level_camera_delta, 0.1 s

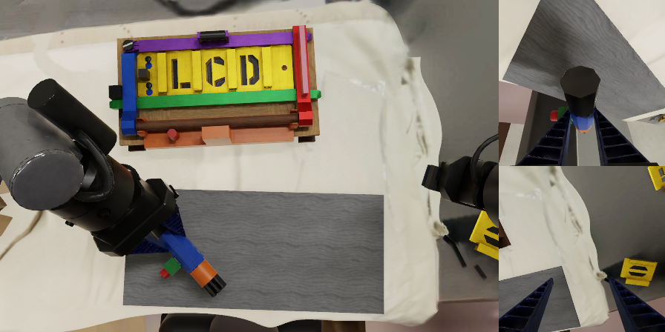R 303 607 35, 6 98 20, 97 0 -26, 77. L -98 679 -46, 38 86 -34, 74 -5 67, 32. Camera 749, 3 100 10, 100 -3 0

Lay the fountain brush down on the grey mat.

R500500500500500500501 L500517499499499501468
